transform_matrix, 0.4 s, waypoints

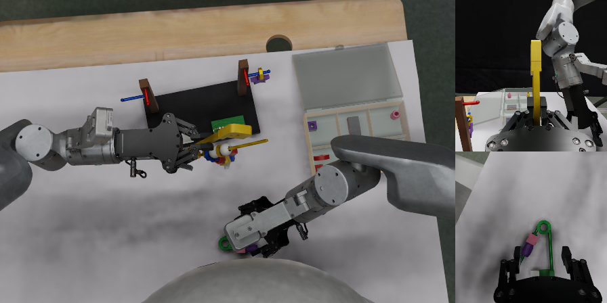R 198 -35 78, -22 54 -82, 93 37 0, 55. L 333 28 226, -7 -99 12, -100 7 5, 8. Camera 133 11 1190, 19 -2 -98, -8 -100 0
right matrix: -0.304 0.928 -0.216 0.198 0.757 0.373 0.537 -0.035 0.579 0.000 -0.815 0.078; gripper: 0.055
left matrix: 0.054 -0.996 -0.065 0.333 0.118 0.071 -0.990 0.028 0.992 0.045 0.122 0.226; gripper: 0.008

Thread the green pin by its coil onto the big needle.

right matrix: -0.320 0.913 -0.251 0.191 0.766 0.406 0.498 -0.026 0.557 -0.033 -0.830 0.062; gripper: 0.056
left matrix: 0.057 -0.996 -0.064 0.333 0.120 0.070 -0.990 0.028 0.991 0.049 0.124 0.226; gripper: 0.000
